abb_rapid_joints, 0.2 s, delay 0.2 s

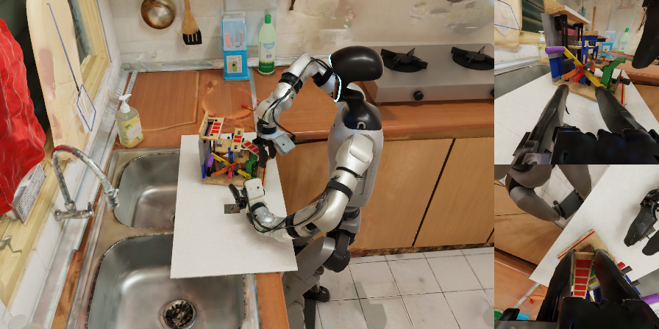R joints -129 -22 111 4 50 17 67, 245 29 110, 0 -1 -100, 65 76 -1, 27. L joints -30 63 -70 14 -77 -43 -38, 313 119 66, 55 -84 -1, -84 -55 3, 40. Camera 143 1033 919, 12 -76 -64, -99 -16 0
T_ROB_R: MoveAbsJ [-128.9,-22.4,110.7,3.9,49.9,16.6,66.7], vmax, fine, tool0;
T_ROB_R: g_MoveTo 27.2;
T_ROB_L: MoveAbsJ [-29.6,63.4,-69.9,14.2,-76.7,-43.0,-37.8], vmax, fine, tool0;
T_ROB_L: g_MoveTo 39.5;

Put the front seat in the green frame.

T_ROB_R: MoveAbsJ [-129.0,-21.1,110.5,5.6,51.5,19.4,66.9], vmax, fine, tool0;
T_ROB_R: g_MoveTo 0.0;
